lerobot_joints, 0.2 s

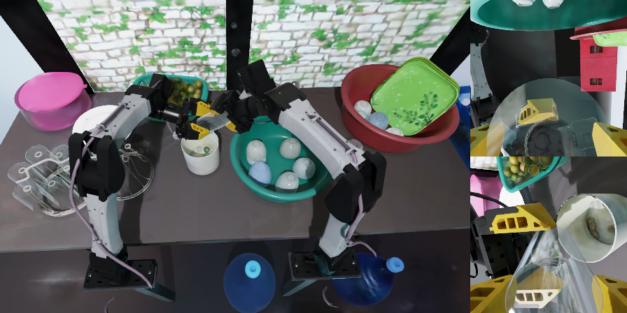R joints 32 101 103 -48 -19 64, 370 -12 280, 38 63 -68, -25 -64 -73, 55. L joints -16 121 108 -60 77 -104, 383 32 241, -20 -96 -22, 97 -22 7, 63. Camera -147 -27 854, 55 -3 -84, -4 -100 0
{"right_j1.pos": 32.0, "right_j2.pos": 100.7, "right_j3.pos": 102.9, "right_j4.pos": -48.5, "right_j5.pos": -19.1, "right_j6.pos": 64.1, "right_grip.pos": 58, "left_j1.pos": -15.7, "left_j2.pos": 121.3, "left_j3.pos": 108.4, "left_j4.pos": -59.5, "left_j5.pos": 77.3, "left_j6.pos": -104.3, "left_grip.pos": 67}

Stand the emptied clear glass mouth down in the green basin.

{"right_j1.pos": 31.7, "right_j2.pos": 100.6, "right_j3.pos": 102.7, "right_j4.pos": -48.2, "right_j5.pos": -19.9, "right_j6.pos": 63.7, "right_grip.pos": 15, "left_j1.pos": -12.6, "left_j2.pos": 125.5, "left_j3.pos": 120.0, "left_j4.pos": -77.0, "left_j5.pos": 77.7, "left_j6.pos": -89.7, "left_grip.pos": 100}
